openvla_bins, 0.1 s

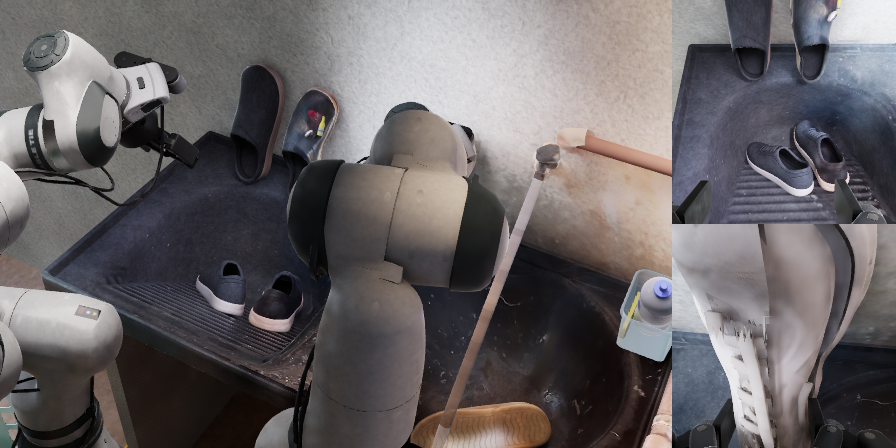R 168 -38 1501, 19 30 93, 91 31 -29, 57. L -272 -114 1389, 29 31 90, 86 33 -39, 89. Camera 1085, 0 -76 -65

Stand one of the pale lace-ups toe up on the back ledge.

128 128 128 128 128 128 46 128 128 128 128 128 128 254
